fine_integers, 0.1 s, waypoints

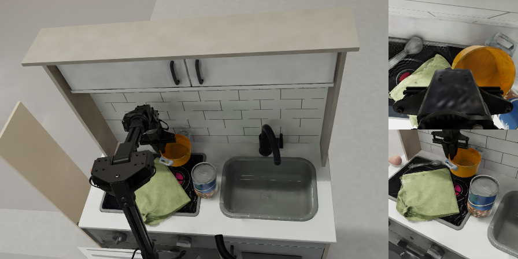R 335 63 136, 3 0 -100, 8 -100 0, 4. Camera -201 -239 927, 59 21 -78, 12 -98 -18
33475,6297,13603,-31361,-1327,-506,411

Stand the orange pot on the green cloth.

27326,10077,13689,-31232,-5332,-320,0
